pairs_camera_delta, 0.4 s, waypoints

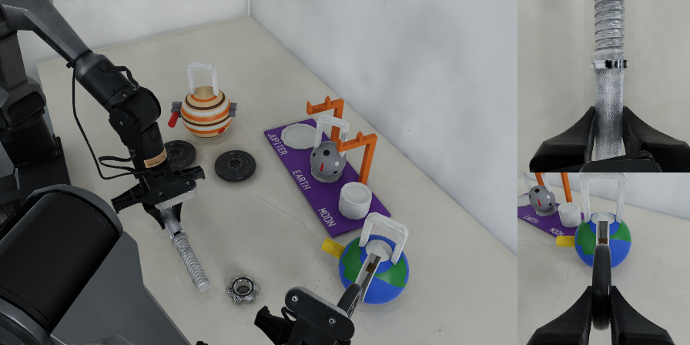R 104 205 579, 50 -16 85, 82 40 -40, 15. L -168 85 795, 11 80 59, -88 36 -32, 24. Camera 669, -1 -71 -71

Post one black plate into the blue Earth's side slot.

R: position x=+0 y=+0 z=+0 grip=-15 | L: position x=-2 y=+15 z=+17 rotation rx=+0.0 ry=-0.1 rz=+0.3 grip=-24
